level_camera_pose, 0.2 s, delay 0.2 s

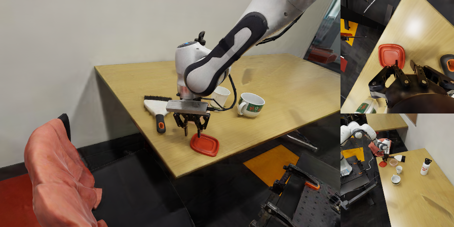R 175 513 655, 27 96 -9, -91 28 32, 46. Camera 544, 9 55 83, 99 -16 0
R544628414527596491409528532046

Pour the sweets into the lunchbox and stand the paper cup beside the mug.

R549599418517598486411521541087
